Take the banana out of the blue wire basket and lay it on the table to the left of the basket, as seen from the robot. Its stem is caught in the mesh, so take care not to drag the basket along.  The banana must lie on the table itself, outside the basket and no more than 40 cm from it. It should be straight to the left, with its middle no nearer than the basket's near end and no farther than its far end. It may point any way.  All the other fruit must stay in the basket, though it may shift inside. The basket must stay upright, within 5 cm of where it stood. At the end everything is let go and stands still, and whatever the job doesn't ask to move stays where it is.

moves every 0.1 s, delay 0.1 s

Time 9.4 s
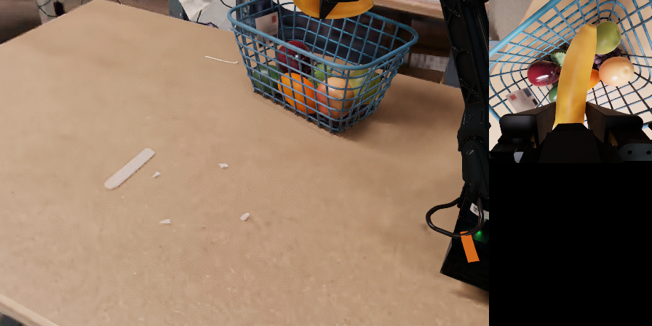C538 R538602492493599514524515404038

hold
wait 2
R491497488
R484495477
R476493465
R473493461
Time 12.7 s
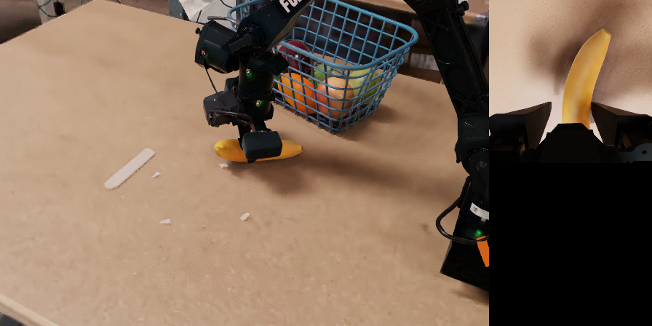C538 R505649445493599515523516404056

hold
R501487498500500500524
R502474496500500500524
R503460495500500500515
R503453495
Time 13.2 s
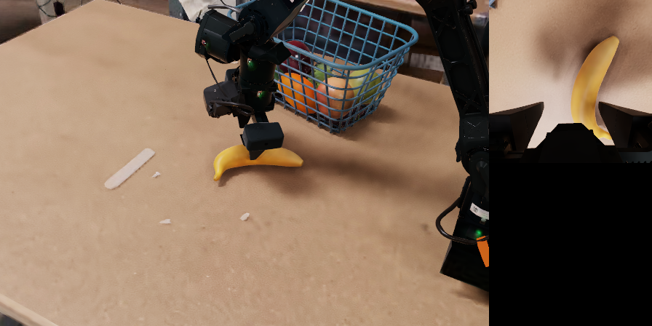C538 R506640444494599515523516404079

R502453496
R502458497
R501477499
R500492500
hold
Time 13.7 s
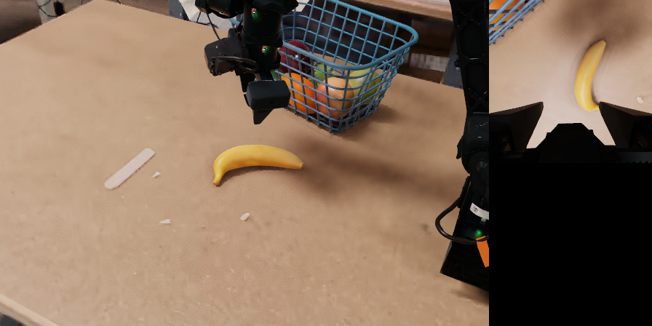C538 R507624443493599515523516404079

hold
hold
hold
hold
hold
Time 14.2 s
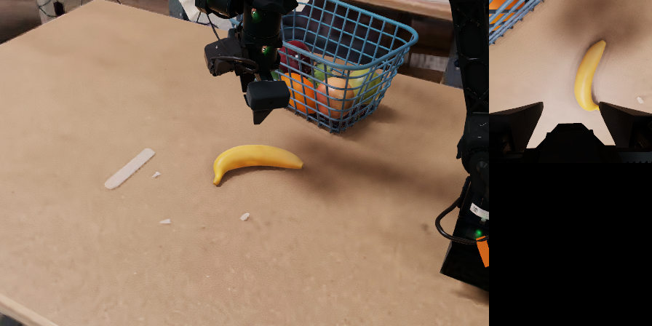C538 R507624443493599515523516404079

hold
hold
hold
hold
hold
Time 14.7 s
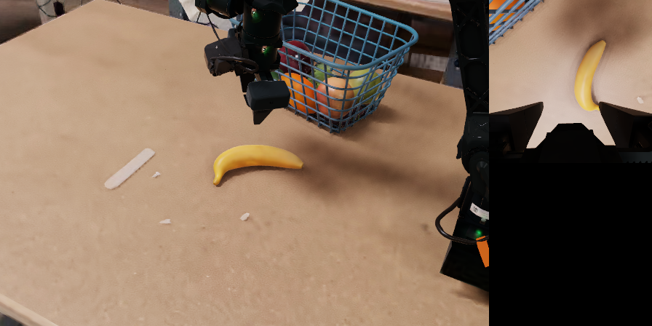C538 R507624443493599515523516404079

hold
hold
hold
hold
hold
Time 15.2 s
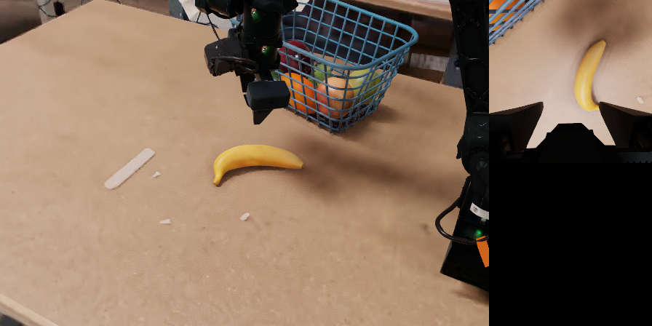C538 R507624443493599515523516404079

done
